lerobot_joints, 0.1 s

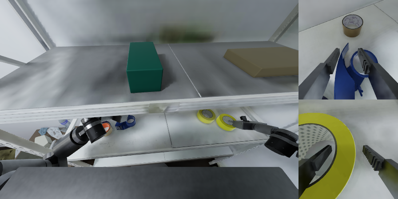R joints 108 -26 39 88 26 -27 -129, 457 -652 31, 67 -3 -74, -4 -100 0, 56. L joints -102 -89 151 -114 15 84 -36, 490 183 107, 63 -29 -72, -42 -91 0, 33. Torso joints 75. Base. Camera 81 0 686, 68 0 -73, 0 -100 0
{"right_j1.pos": 108.5, "right_j2.pos": -26.4, "right_j3.pos": 38.7, "right_j4.pos": 87.9, "right_j5.pos": 26.1, "right_j6.pos": -26.5, "right_j7.pos": -128.7, "right_grip.pos": 71, "left_j1.pos": -102.5, "left_j2.pos": -88.7, "left_j3.pos": 150.9, "left_j4.pos": -114.5, "left_j5.pos": 14.9, "left_j6.pos": 83.7, "left_j7.pos": -35.8, "left_grip.pos": 42, "t1.pos": 75.0, "forward.pos": 0.0, "left.pos": 0.0, "turn_left.pos": 0.0}

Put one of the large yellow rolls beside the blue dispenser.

{"right_j1.pos": 108.5, "right_j2.pos": -26.6, "right_j3.pos": 38.7, "right_j4.pos": 87.6, "right_j5.pos": 26.1, "right_j6.pos": -26.3, "right_j7.pos": -128.7, "right_grip.pos": 71, "left_j1.pos": -100.9, "left_j2.pos": -90.1, "left_j3.pos": 149.5, "left_j4.pos": -115.0, "left_j5.pos": 16.1, "left_j6.pos": 84.2, "left_j7.pos": -33.2, "left_grip.pos": 43, "t1.pos": 75.0, "forward.pos": 0.0, "left.pos": 0.0, "turn_left.pos": 0.0}
